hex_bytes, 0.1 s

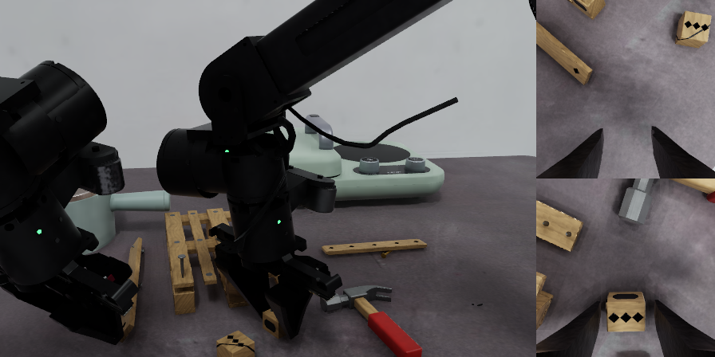R 9 300 465, 14 99 10, 63 -1 -77, 40. L -145 252 382, 26 91 34, 79 0 -61, 35. Camera 315, 0 30 95, 100 0 0

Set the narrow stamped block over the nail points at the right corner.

80680C7F77F280381B8FF800800800800800800980
